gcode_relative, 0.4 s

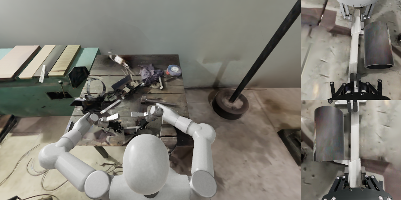R 471 104 18, -4 56 -82, 100 8 0, 24. L 457 247 17, 13 -70 -70, -98 -17 0, 5. Camera -87 -14 1081, 62 2 -79, 2 -100 -2

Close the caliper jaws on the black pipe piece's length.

T1 G91 G1 X-0.1 Y6.0 Z0.0 A0.0 B0.0 C0.0 S0.0
T2 G91 G1 X0.0 Y0.0 Z0.0 A0.0 B0.0 C0.0 S5.4
